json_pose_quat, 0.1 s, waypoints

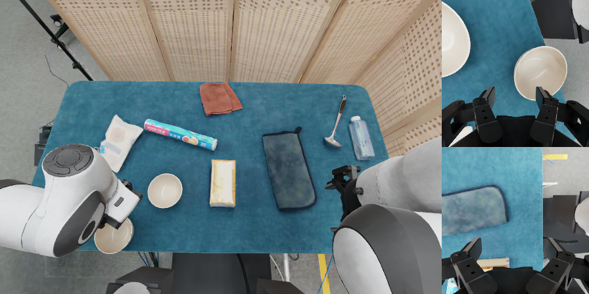R 324 -248 298, -3 -1 -100, -100 -2 3, 85. L 277 310 134, -19 17 -97, -90 37 24, 56. Camera 259 0 763, 37 3 -93, 10 -100 0
{"right": {"position": [0.324, -0.248, 0.298], "rotation": [0.016, 0.715, -0.699, -0.008], "gripper": 0.085}, "left": {"position": [0.277, 0.310, 0.134], "rotation": [0.032, 0.549, -0.826, -0.122], "gripper": 0.056}}

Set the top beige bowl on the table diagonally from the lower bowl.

{"left": {"position": [0.282, 0.299, 0.163], "rotation": [0.041, 0.540, -0.833, -0.115], "gripper": 0.085}}
